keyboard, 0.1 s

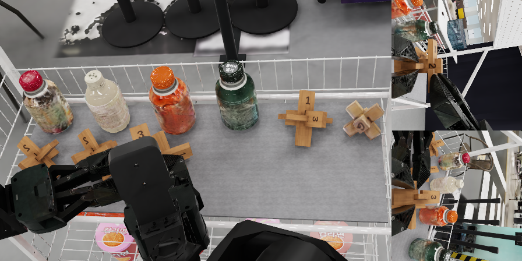R -171 565 371, -29 44 85, 95 2 32, 24. L -204 597 392, 96 4 28, 28 13 -95, 8. Camera 733, -16 79 59, 98 19 0

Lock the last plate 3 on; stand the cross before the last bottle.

R> f3 x24 L> x8
